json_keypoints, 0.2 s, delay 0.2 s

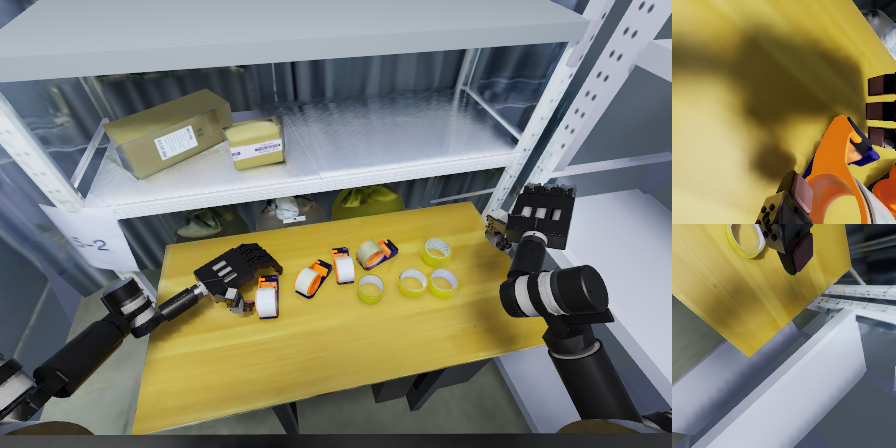R 626 -480 310, 78 17 -61, 17 -98 -6, 117, tips -38 84 167, 69 210 227, 66 238 202, 64 257 170. L 623 244 32, -18 -86 -48, -95 2 33, 105, tips -32 -93 162, 28 -206 205, 21 -231 180, 19 -248 148. Base. Camera 113 -3 932, 67 -1 -75, 0 -100 1
{"right": {"points": [532.5, -501.1, 382.4, 613.9, -412.8, 314.0, 637.5, -547.5, 305.5], "thumb": [-37.5, 84.4, 166.5], "index": [68.9, 210.5, 226.9], "middle": [66.3, 238.3, 202.2], "ring": [64.3, 257.2, 169.7]}, "left": {"points": [644.1, 347.2, 89.4, 563.5, 245.0, 52.3, 682.0, 243.1, 11.6], "thumb": [-32.3, -92.8, 162.2], "index": [27.5, -205.8, 204.7], "middle": [20.6, -230.9, 179.7], "ring": [19.2, -247.9, 147.6]}, "base": [0.0, 0.0, 0.000]}

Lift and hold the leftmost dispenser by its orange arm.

{"right": {"points": [532.4, -501.3, 382.3, 613.8, -413.1, 313.8, 637.3, -547.8, 305.4], "thumb": [-37.3, 84.4, 166.9], "index": [68.8, 210.4, 226.9], "middle": [66.4, 238.4, 202.3], "ring": [63.5, 257.0, 169.6]}, "left": {"points": [651.5, 334.3, 88.8, 575.8, 232.0, 50.0, 684.5, 230.4, 12.4], "thumb": [-30.6, -93.9, 161.2], "index": [12.5, -196.1, 198.4], "middle": [6.1, -220.9, 173.8], "ring": [5.4, -238.0, 142.4]}, "base": [-0.2, -0.1, -0.001]}
